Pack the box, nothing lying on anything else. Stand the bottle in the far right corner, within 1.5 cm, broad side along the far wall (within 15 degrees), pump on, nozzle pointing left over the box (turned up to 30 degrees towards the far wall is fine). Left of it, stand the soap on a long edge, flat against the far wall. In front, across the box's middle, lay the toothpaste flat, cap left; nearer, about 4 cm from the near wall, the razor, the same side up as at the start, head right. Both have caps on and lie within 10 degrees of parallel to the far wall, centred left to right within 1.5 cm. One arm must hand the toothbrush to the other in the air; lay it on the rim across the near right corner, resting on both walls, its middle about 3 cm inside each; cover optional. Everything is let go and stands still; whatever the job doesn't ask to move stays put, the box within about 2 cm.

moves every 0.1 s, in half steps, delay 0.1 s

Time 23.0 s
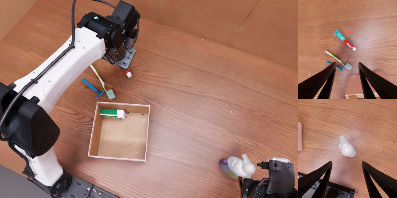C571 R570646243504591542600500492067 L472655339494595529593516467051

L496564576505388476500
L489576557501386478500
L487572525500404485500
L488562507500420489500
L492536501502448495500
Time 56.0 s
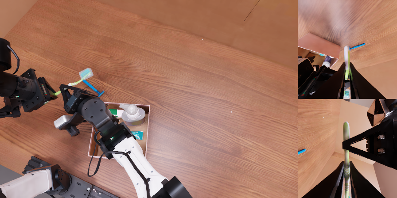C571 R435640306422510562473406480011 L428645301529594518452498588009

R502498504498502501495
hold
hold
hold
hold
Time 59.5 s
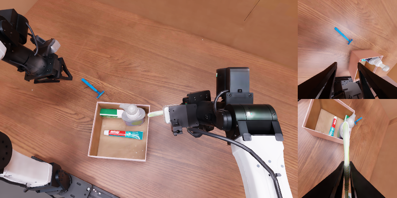C571 R523639289451583528486461591011 L431650315535594501594465497047

R644532480452514501490 L527534547540616498500
R613538475458510503490 L528532549543616494506
R588544471461506501490 L528532549543616493506
R548528480478500501490 L529532548543616493505
R523512492493498499490 L529534548544616490500
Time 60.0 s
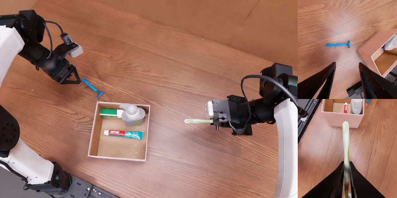C571 R548648283451587500497498600011 L434658320537593495567470432053

R508496499 L526534541543616488500
R506492498 L524536535542616486500
R506494498 L519534529541614485500
R504494498 L515534524543614484500
R504494498 L510532513534598483500
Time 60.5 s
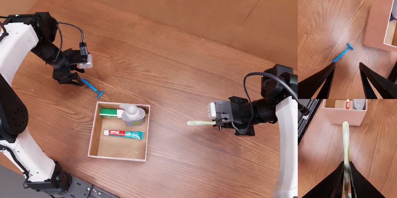C571 R549649282451587499496499600011 L437666324538592488506485401054

R504496498 L511532504526582485500
R504498498 L511524504517554488500
L509518507511532491500
L509514507506518493500
L509514507502510495500
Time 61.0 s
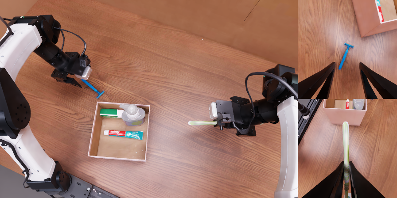C571 R550649282451587499496499600011 L437669324538591485467498405054

L509514507500506496500
L509514507
L509510505
L507504506
L504500505
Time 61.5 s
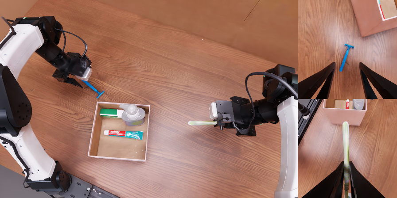C571 R550649282451587499496499600011 L438671325539591484464499407054

L502498504
L500498504
L500498504
L500498504
L500498504
L500498504
hold
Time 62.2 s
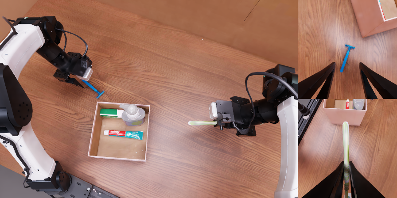C571 R550649282451587499496499600011 L438671325540590484464500407054

hold
hold
L501514497498500501493
L503530492496500502493
L504558489496500500492
L505580481492500501495
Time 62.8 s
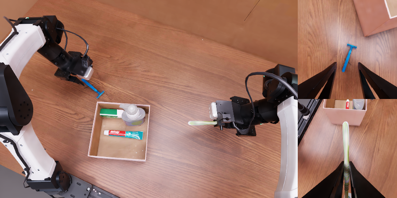C571 R550649282451587499496499600011 L439673327540591487464502407047

L503584477489500500500
L504576479489500500500
L501556482492498501500
L498542481494498501500
L498530481494498501500
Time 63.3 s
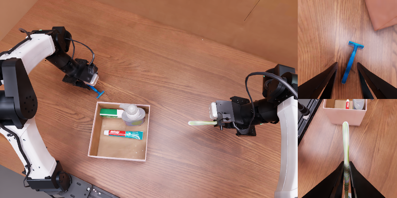C571 R550649282451587499496499600011 L439686328539591486463502407044

L498524481494498501500
L498520481492498501500
L499516478492498501500
L499512478492498501500
L498510479492498501500
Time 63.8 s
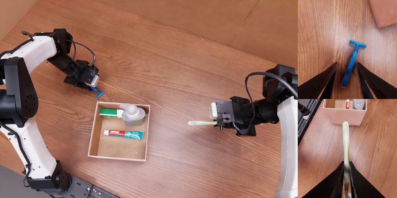C571 R550649282451587499496499600011 L439688328539591487463503407044

L498510479492498501500
L498512481494498501500
L497510484
L498506490
L498500496
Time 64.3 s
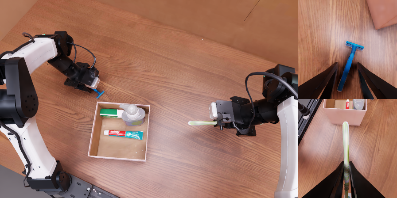C571 R550649282451587499496499600011 L439690326540591485463500407044

hold
hold
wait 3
L498498501500500500495
L498498501500500500495
L499498503500500500495
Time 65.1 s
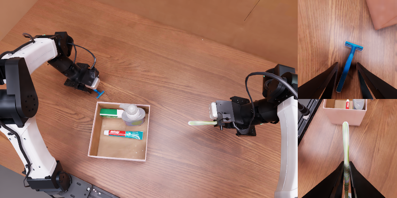C571 R550649282451587499496499600011 L439690325540590484464500407041

L499500503500500500495
L499500503500500500495
L499500503500500500495
L499500503500500500495
L499500503500500500495
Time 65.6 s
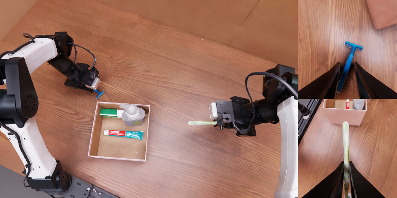C571 R550649282451587499496499600011 L439690325540590484464500407033

L499500503500500500495
L499498503500500500495
L499500503500500500495
L499498503503500501495
L499498503502500499495
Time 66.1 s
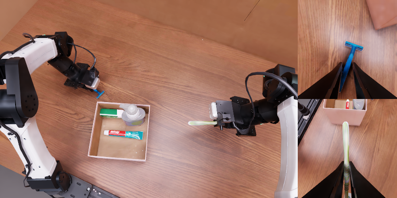C571 R550649282451587499496499600011 L439690325540590484464500407024

L499498503500500500495
L499498503500500500495
L501498502500500500495
L499500498500500500495
L499500498500500500495
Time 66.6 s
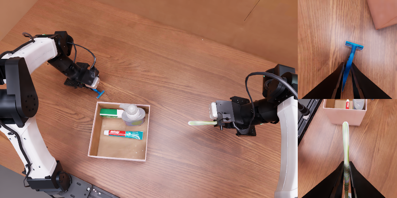C571 R550649282451587499496499600011 L439690326540591485464500407016

L501500497500500500495
L501500497500500500495
L501502497500500500495
L499500498500500500495
L499500498500500500495
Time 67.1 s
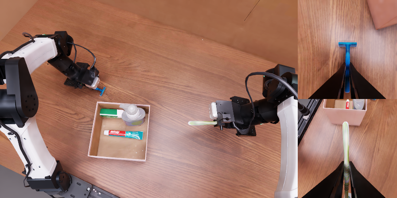C571 R550649282451587499496499600011 L439690326540591485464500407008

L499502498500500500495
L501484508504500500508
L500466520507502501500
L496442495503500501500
L493422473498498501500
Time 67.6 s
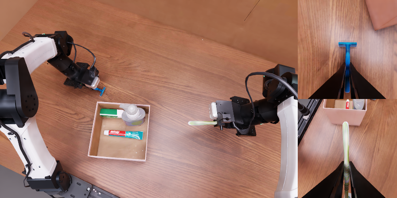C571 R550649282451587499496499600011 L439689325540590483464499407009

L481406436496494500500
L472398414498490501500
L460400395498486501500
L456402393498486501500
L476414393498486501500
